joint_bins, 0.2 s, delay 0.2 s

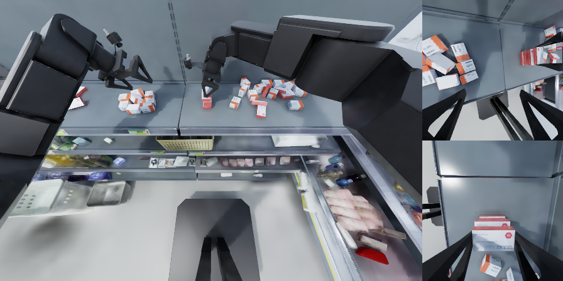R joints -81 4 89 -43 -77 50 64, 669 42 79, 0 28 -96, 100 0 0, 67. L joints 47 -46 -30 98 73 28 -88, 605 279 151, 32 -38 -87, -13 -92 36, 99. Torso joints 17. Base. Camera 216 24 409, 51 0 -86, 0 -100 0

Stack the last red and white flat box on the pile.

128 127 128 129 128 128 128 158 128 128 128 128 128 128 128 252 128 128 128 128
